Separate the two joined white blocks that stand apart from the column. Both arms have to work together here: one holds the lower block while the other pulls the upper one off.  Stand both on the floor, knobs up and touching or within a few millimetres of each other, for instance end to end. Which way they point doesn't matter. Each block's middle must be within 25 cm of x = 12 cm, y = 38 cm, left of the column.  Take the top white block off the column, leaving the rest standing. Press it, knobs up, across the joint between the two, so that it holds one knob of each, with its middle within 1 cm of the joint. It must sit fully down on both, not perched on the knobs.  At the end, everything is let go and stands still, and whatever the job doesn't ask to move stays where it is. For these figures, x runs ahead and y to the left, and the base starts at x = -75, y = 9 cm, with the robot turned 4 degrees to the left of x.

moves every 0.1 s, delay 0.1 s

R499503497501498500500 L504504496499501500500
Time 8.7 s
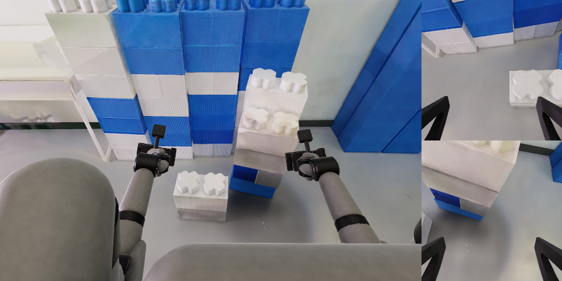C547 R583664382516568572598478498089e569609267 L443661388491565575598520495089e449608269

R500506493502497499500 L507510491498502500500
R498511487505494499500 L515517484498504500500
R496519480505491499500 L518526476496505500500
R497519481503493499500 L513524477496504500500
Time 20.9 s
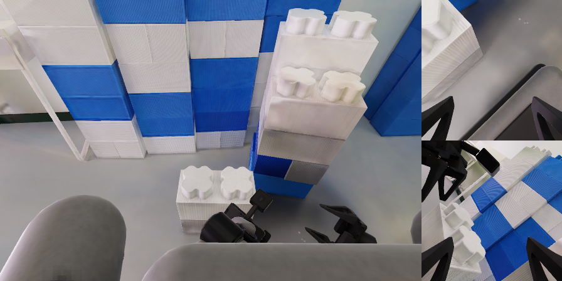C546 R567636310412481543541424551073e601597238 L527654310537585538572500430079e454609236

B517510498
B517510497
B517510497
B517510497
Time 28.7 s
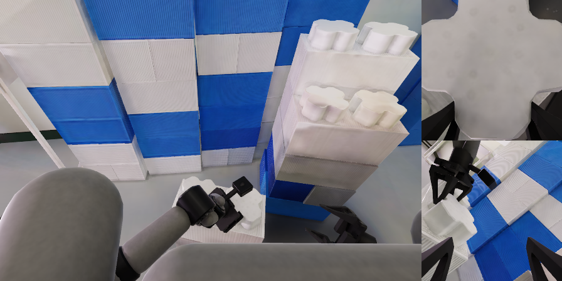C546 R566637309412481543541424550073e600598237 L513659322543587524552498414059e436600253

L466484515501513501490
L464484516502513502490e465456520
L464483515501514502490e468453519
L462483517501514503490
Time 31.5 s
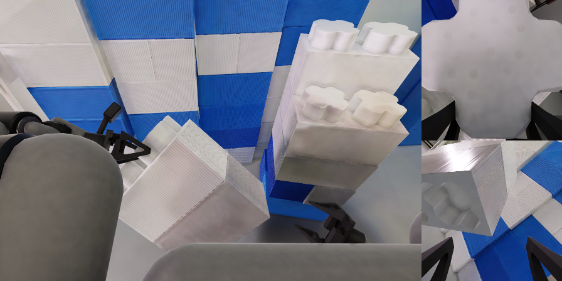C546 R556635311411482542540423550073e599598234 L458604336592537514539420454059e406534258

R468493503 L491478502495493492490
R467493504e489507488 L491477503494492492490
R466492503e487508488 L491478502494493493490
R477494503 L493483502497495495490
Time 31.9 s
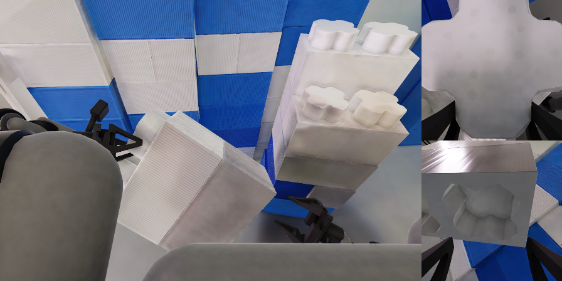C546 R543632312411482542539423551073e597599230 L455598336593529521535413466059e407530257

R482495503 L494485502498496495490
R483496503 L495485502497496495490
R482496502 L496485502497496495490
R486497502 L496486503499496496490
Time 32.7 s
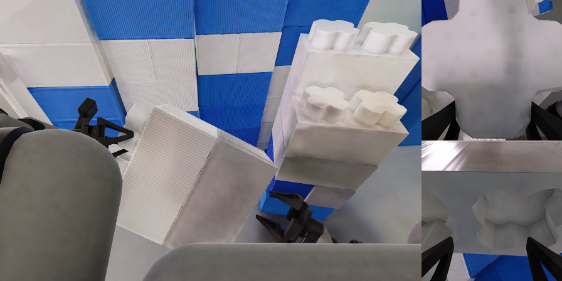C546 R532629314412481543541424550073e593602228 L452593336593524527530408476059e408526256

R491499500 L497489502500497497490
R491499500 L497489502499498498490
R493499500 L497490503
R496500500 L499490503
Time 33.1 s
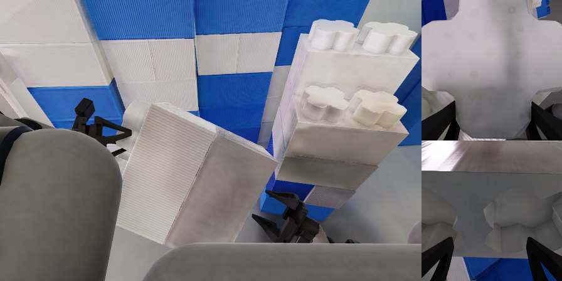C546 R529628314412481543541424550073e592603227 L451592336593522528529407478059e408525256

R498501500 L499491504
R498501500 L500492503
L500492503
L499492503
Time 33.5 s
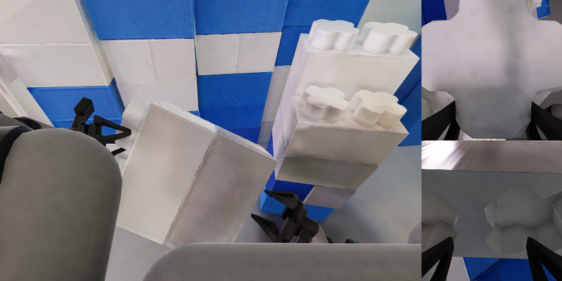C546 R529628314412481543541424550073e592603227 L451592336593522528529407479059e408525255

L499494502
L500496501
L500497501
hold
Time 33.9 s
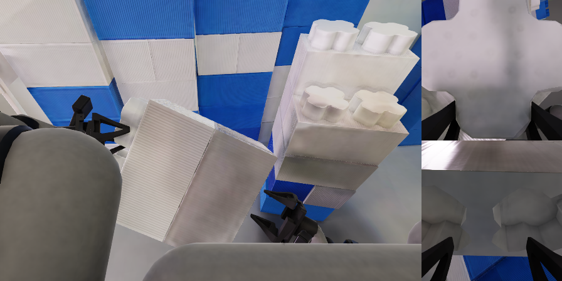C546 R528628314412481543541424550073e592603227 L451590337593522529529407478059e408525255

hold
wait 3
R496501501
R491501502499501500500
R482501505
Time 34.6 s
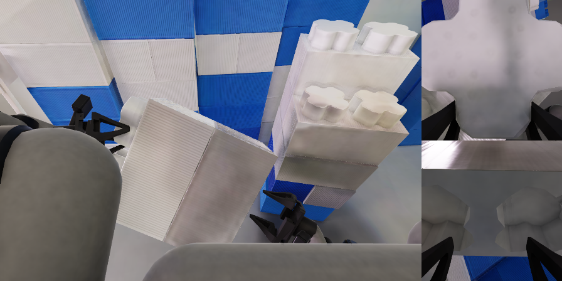C546 R527629314412481543541424551073e591603227 L451590337593522529528407478059e408525255

R476500506499501501500
R483499505
R487497507
R488498509
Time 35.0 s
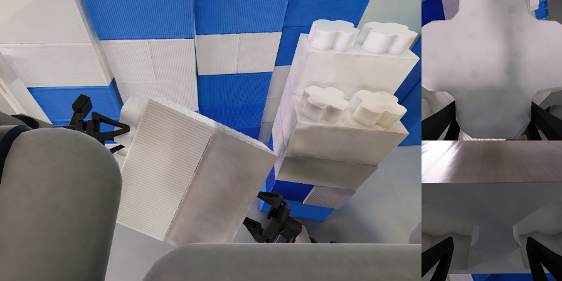C546 R519629315412481544542426552073e586606227 L451590337593522529528407478059e408524255

R485496509
R492497506
R494497505
R494498505
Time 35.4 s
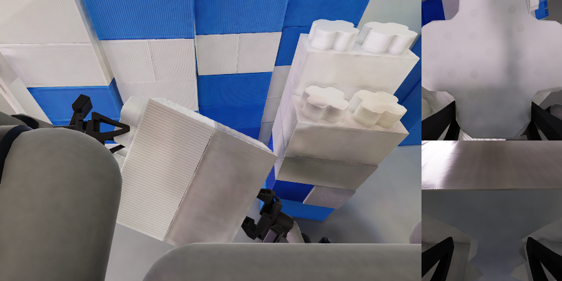C546 R515629318412481545542426552073e584607228 L451590337593522529528407478059e408524255

R493497505
R494497506
R496498505
R496498504
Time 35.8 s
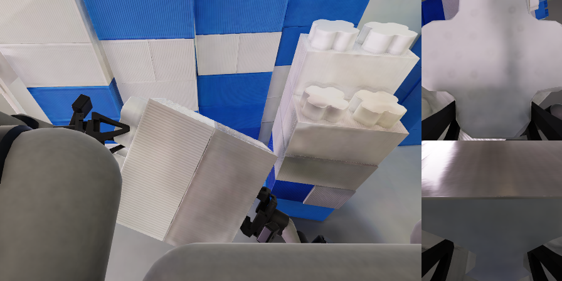C546 R512628319412481544542426552073e583608229 L451590337593522529528407478059e408524255

R495499504
R496499504
R499499503500500500460
R501499502500500500460
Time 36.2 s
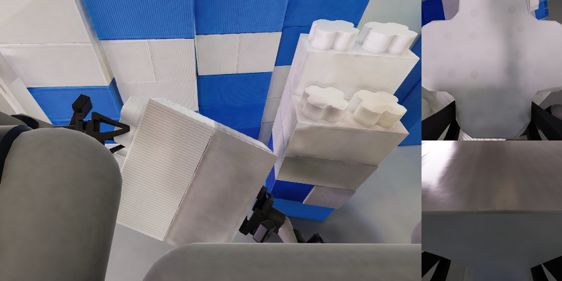C546 R510627320412481544542426552066e582609229 L451590337593522529528407478059e408524255

R501500501500500500460
R501500501500500500462
R501501501500500500475
R501501500500500500476
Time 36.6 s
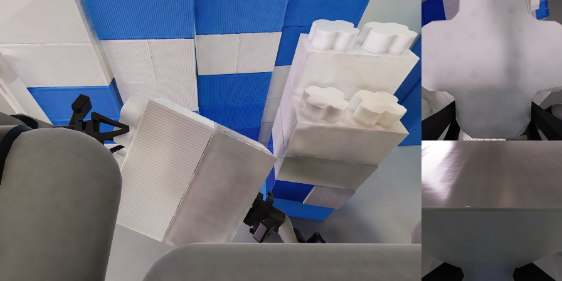C546 R510627320412481544542425551025e582609230 L450590337593522529529407478059e408524255

R501501500500500500476
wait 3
L500500501
L498499501
L494498502
L492497502
L484495504
R501502501 L478494506
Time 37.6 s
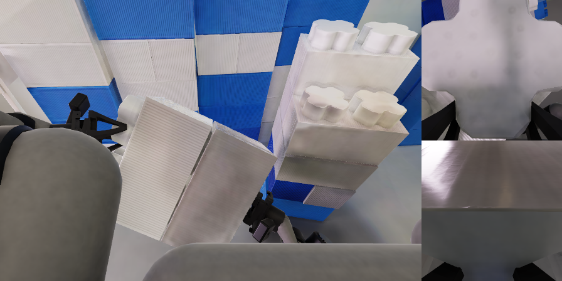C546 R510626320413479544543426551025e581609230 L449588337593521529528406478059e408524255

R501503501 L470493508
L469494507
L480499504
R500497500 L479512504502499503490
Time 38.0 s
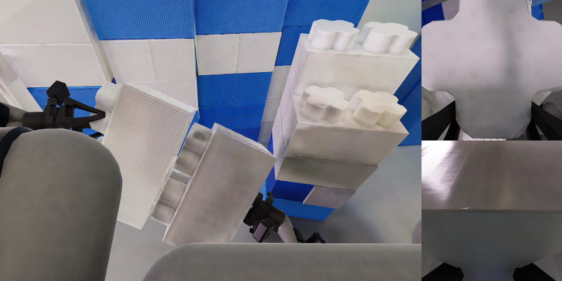C546 R510628321412481544542425552025e581609230 L437582341593520530528407476059e407527257

R499496501 L473520504503500504490
R499497500 L469530507506499507490
R500497500 L476537506508498508490
R500498500 L484538503507499506490
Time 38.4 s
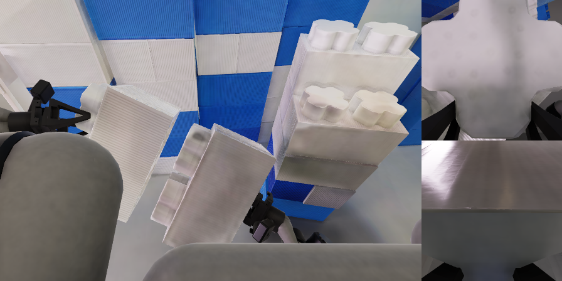C546 R510628320412481544542425552025e581609230 L427587345592523533533411469059e407532258

L484540502506499507490
L482543503508498508490
L483543504509498508490
L488533502505498507490
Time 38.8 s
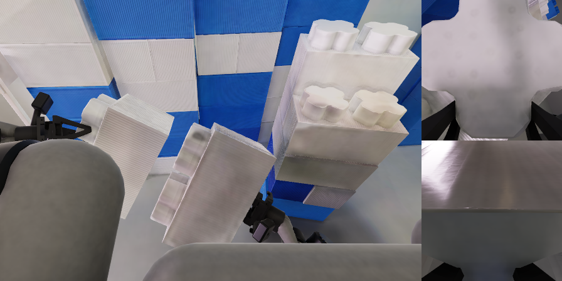C546 R510628321412481544542425551025e581609230 L421599347589524538540419458059e406539259

L490535501504499507490
L487539503507499509490
L485546504508498509490
L492537499503498506490
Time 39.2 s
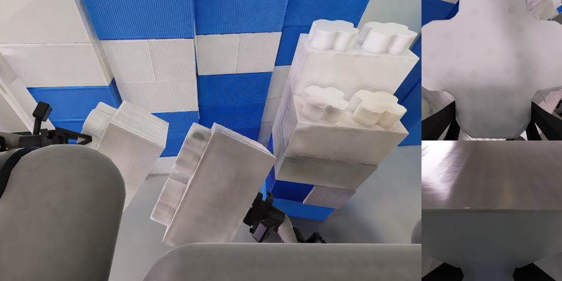C546 R510627321412481544542425551025e581609230 L416609349587527542547428450059e406547259

L498536498502499506490
L498539500504500510490
L499547499504500511490
L504550494501501510490
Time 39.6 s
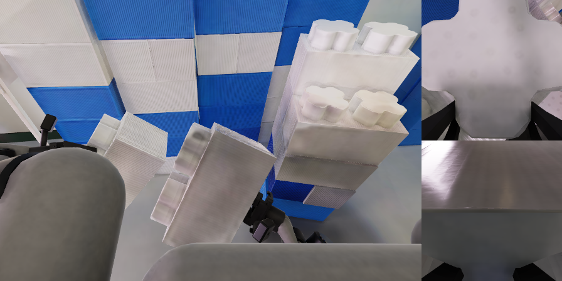C546 R510627321412481544542425551025e581609230 L414620350584532544553436445059e407555260

L509548494499502510490
L511545494499502511490
L507532496500501508490
L507533494499501508490
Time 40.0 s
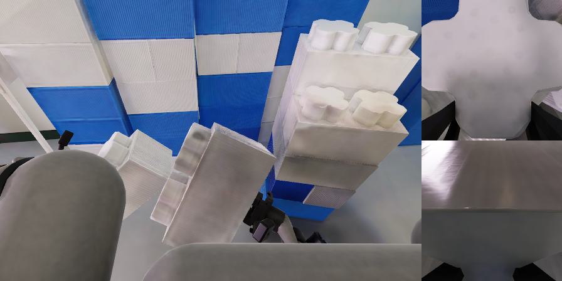C546 R510627321412481544542425551025e581609230 L417635348581541543559443442059e409562260

L511540493499501509490
L514545493499502510490
L512536493499502507490
L511535494499502508490
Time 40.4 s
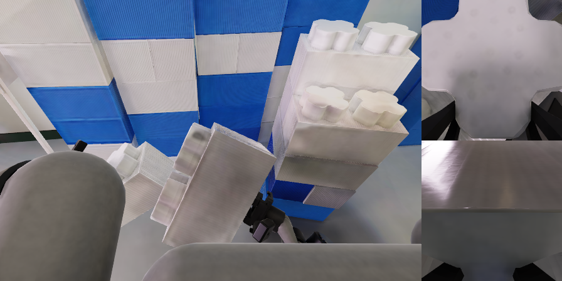C546 R510627321412481544542425551025e581609230 L421646347578548541562449441059e410567260

L509538494500502511490
L512543493500502511490
L511533494500501507490
L511534493499501508490
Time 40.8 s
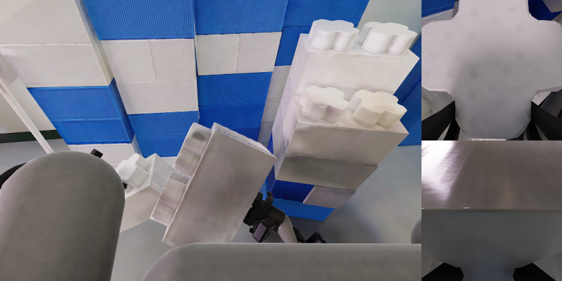C546 R510627321412481544542425551025e581609230 L425657346574555539565456438059e413572260

L511538493500502510490
L515542493500503511490
L513531494500502507490
L515529494500502507490
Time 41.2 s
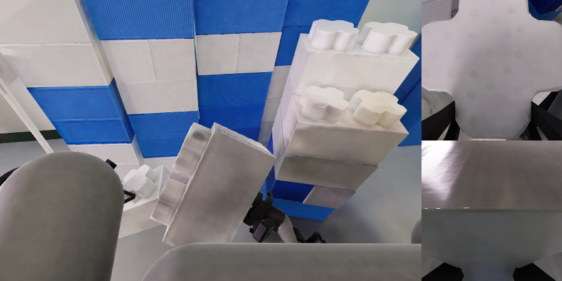C546 R510627321412481544542425551025e581609230 L429669343569563536567463436059e416578260

L516532496502502510490
L522537494502503511490
L518527494501502507490
R500499501500500499490 L519525495501502507490
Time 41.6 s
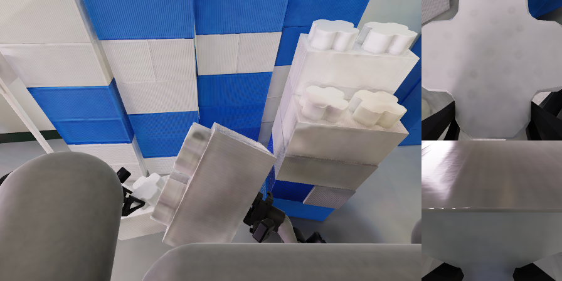C546 R510627321412481544542425551025e582609230 L435679342563569535569471434059e419583261

R501498501 L520529494501503511490
R501498500501500498490 L528532494502503511490
L525523496502503507490
R500501500502500497490 L522522496502502507490
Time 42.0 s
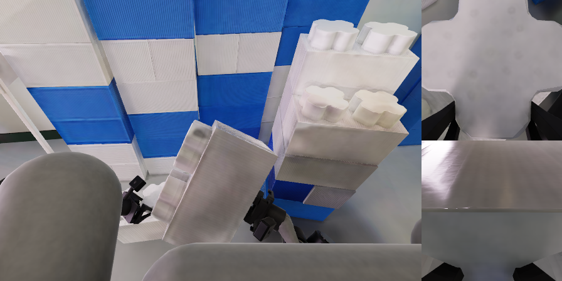C546 R510626321413480545542425550025e582608230 L443688340557575534569479431059e423587261

R500500500502500497490 L522526496502503510490
R501498500502500497490 L530531494502504510490
R500498500502500497490 L526523495502503507490
R500499500502500496490 L521522497502502507490
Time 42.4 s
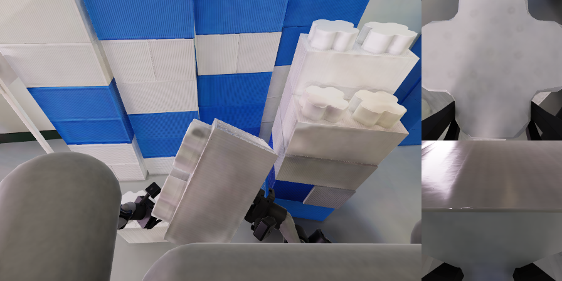C546 R511624321412481544541422548025e582608229 L452696339551579534568487428059e428592262

R501498500503501496490 L519527496502502510490
R501498500503501496490 L526529495502503509490
R502497501504501495490 L528527495503503507490
R502494501504501495490 L523526498503503507490
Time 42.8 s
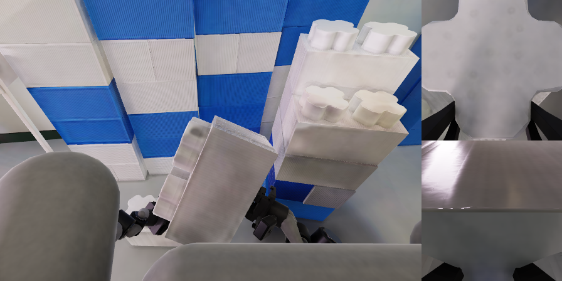C546 R511623322412483545538419544025e582608228 L459706337544583533567494426059e434596264

R503493502505501495490 L515521499502502505490
R502494501505501494490 L509515500502501503490
R502495501505501494490 L503507504503501502490
R502494501505501495490 L505506502
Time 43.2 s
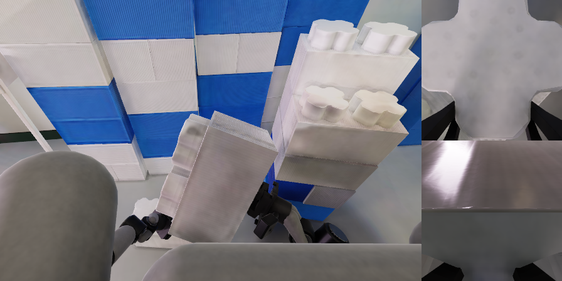C546 R512619322412486545533414538025e583608227 L463713337541585534566498425059e441600266

R502495502504501495490 L505504500501501502514
R502496502503501495490 L505504499501501501510
R501498500502500496490 L504503499501501501509
R500501500501500497490 L504503498
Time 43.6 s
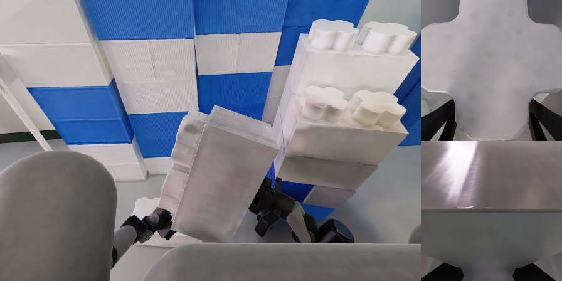C546 R513616323412487546530410532025e583607226 L463713337541584535566499425067e442601267

R500503500 L502497496
R500503500 L501492495
R500503500 L492480493500500502508
R500503500 L479479486499499504508
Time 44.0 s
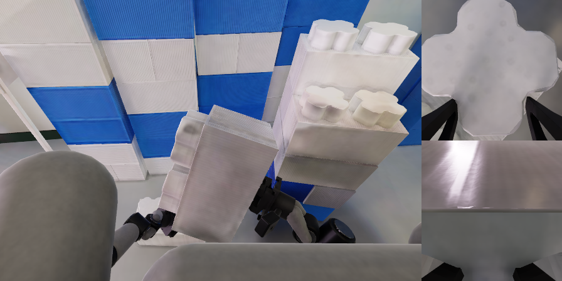C546 R513616323412488546529410532025e583607226 L467709339543583535565498424069e440600265

R500503500 L478486486500500504505
L480491486500500504500
L485491485499500503500
L487490488
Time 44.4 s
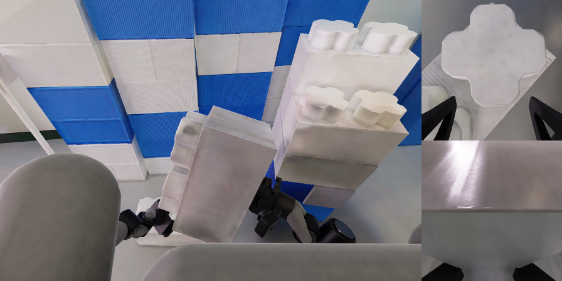C546 R513616323412489546528409532025e583607226 L463701336543583536565499424074e431594261

L485493491500500503500
L486496490499500504500
L490500490499500503500
L491500492e495498492
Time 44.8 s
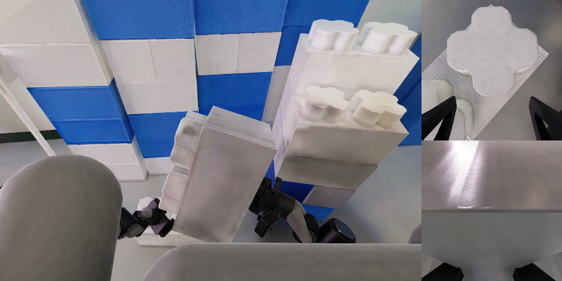C546 R513617323412489546528409532025e583607226 L461697335542584535565499424074e426591259

L489498492
L489498491500500503500
L488499490499500503500
L489500492499499503500
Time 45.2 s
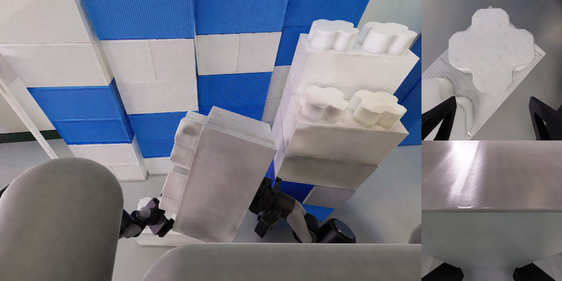C546 R513617323412489546528409532025e583607226 L460694334543583535565499424074e424590258

L491502493500499503500
L492504493
L493505493
L493504493
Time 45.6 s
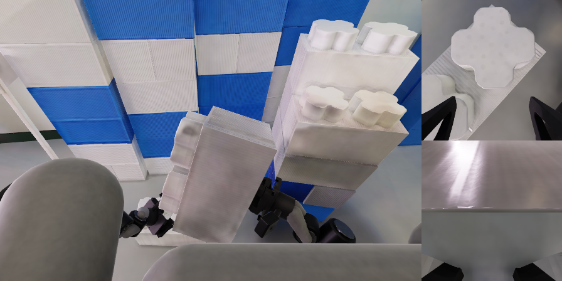C546 R513617323412489546528409532025e583607226 L459694334542584535566499425074e423589257

L493504494
L495503495
L498502498
L498501499
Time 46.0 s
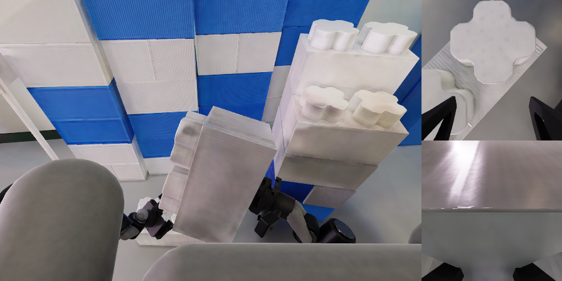C546 R513617323412489546528409532025e583607226 L458694332540584535566500425074e423589257

hold
hold
L498499499499500498500
L497497498498499496500
L496491496497498491500
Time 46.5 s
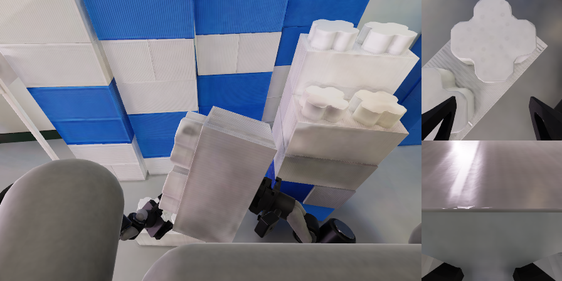C546 R513617323412489546528409532025e583607226 L458694332541584535566499425074e423588256

L493487495496498488500
L489484493495497486500
L489482492494496483500
L489481491494496482500
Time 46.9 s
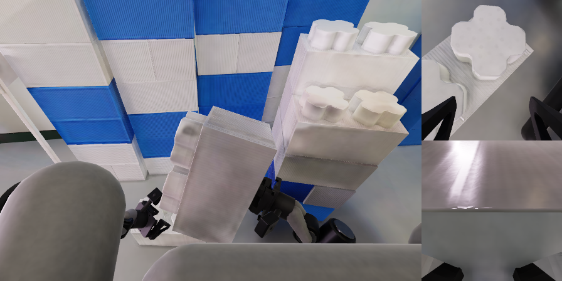C546 R513617323412489546528409532025e583607226 L455689329554578532568483429074e419585255

L489481492494496482500
L487482491494496482500
L487481491494496482500
L488479491494497483500
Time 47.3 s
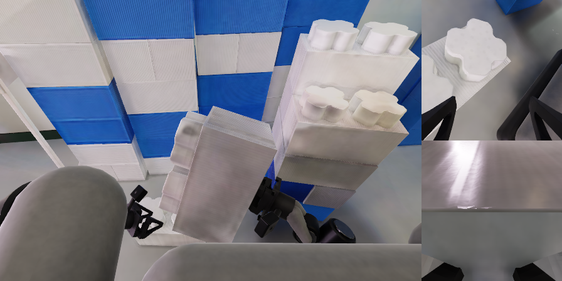C546 R513617323412489546528409532025e583607226 L451681326570564530564460435074e416581253

L489477492494497483500
L492470495495497483500
L496464496495497484500
L501455498496499486500
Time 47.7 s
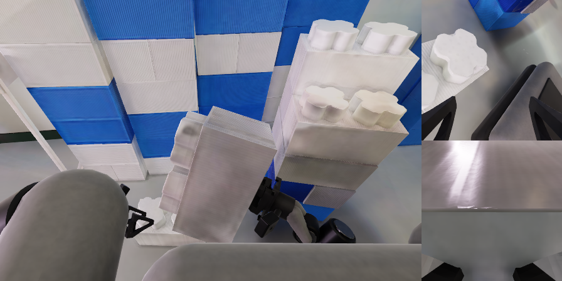C546 R513617323412489546528409532025e583607226 L447672323582549529556440442074e413576252

L505447500496500486500
L506443500496501487500
L506443498495501488500
L507440501496501488500
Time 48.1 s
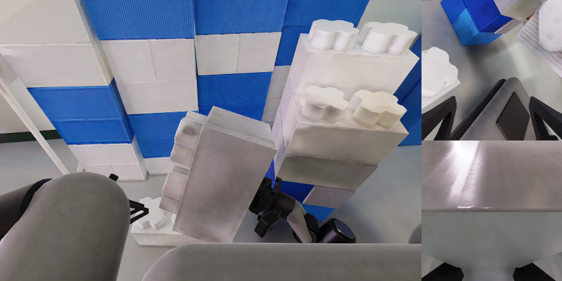C546 R513617323412489546528409532025e583607226 L449651323590534528544427447074e408563252

L506439502497501487500
L506440502497501487500
L507440501496501488500
L507439502497501488500
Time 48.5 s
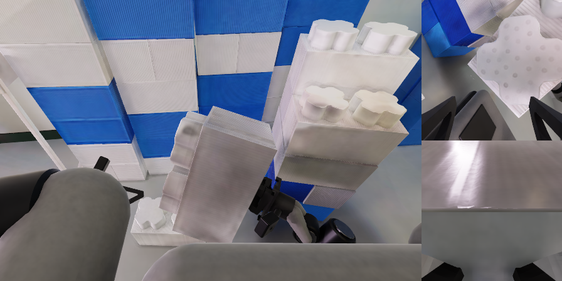C546 R513617323412489546528409532025e583607226 L453629322595519526530417452074e406546255

L507438503497501487500
L511444504497501488500
L516448505498501489500
L519460506499501492500
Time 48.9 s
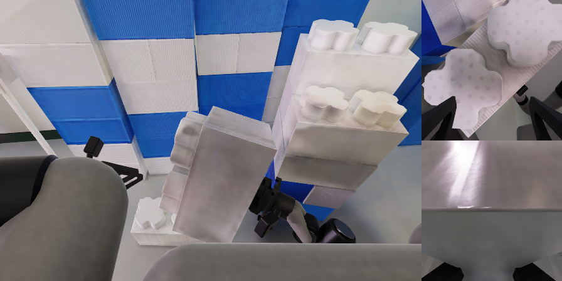C546 R513617323412489546528409532025e583607226 L457607323597505525516411457074e407532256

L520470506499500494500
L516483504499500496500
L511493503
L508497504
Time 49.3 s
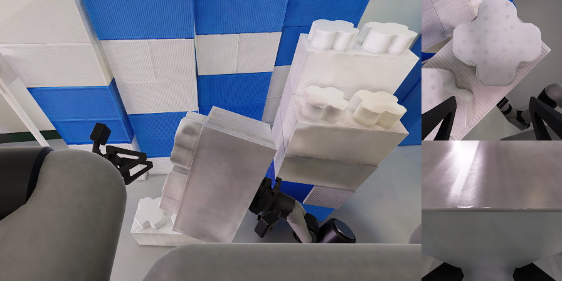C546 R513617323412489546528409532025e583607226 L463597324597498524509410458074e407528255

L508496504
L507495503
L505495503
L503496503
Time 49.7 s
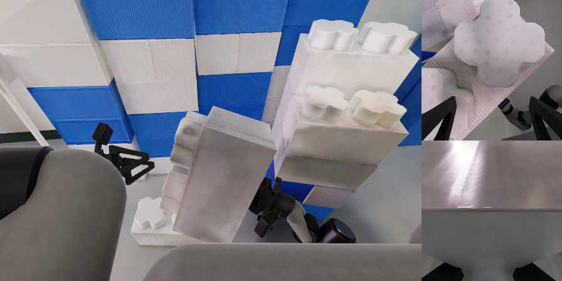C546 R513617323412489546528409532025e583607226 L464598324597500525510409459074e407528255

L503496503
L503497502
L503498502
L502499501
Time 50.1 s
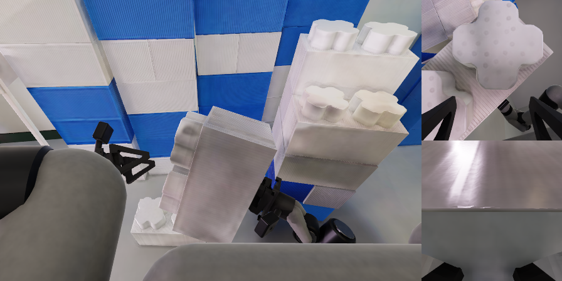C546 R513617323412489546528409532025e583607226 L465597325597499525509409459074e407528255

hold
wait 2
L505499501
L509498502501500500500
L519497503502500499500
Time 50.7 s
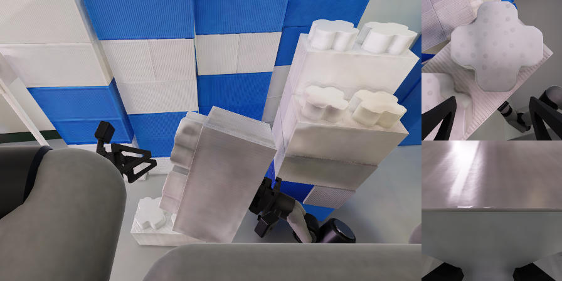C546 R513617323412489546528409532025e583607226 L466597325597498525509410458074e407529255

L525497504
L518497503
L514499502
L514502502
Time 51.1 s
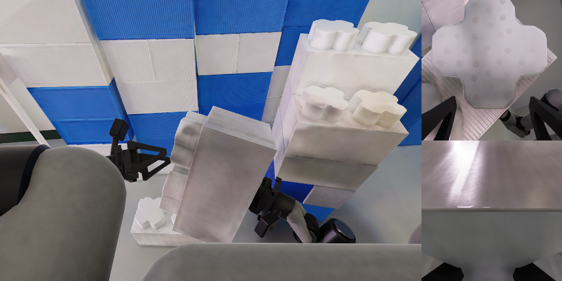C546 R513617323412489546528409532025e583607226 L474596326597497524508410457074e407531256

L517501501
L511500500
L508501500
L507502500
